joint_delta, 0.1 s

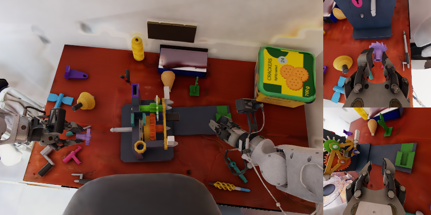R joints 69 -67 -103 -133 63 -29 -29, 408 -198 105, 65 54 -54, 20 -80 -56, 31. L joints -54 -28 77 -99 47 -46 37, 365 234 102, 4 -83 -55, -100 -1 -5, 21. Camera 167 -24 852, 37 0 -93, 0 -100 0

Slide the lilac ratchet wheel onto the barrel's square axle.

R532480501474623534569501 L560468485531477497590479
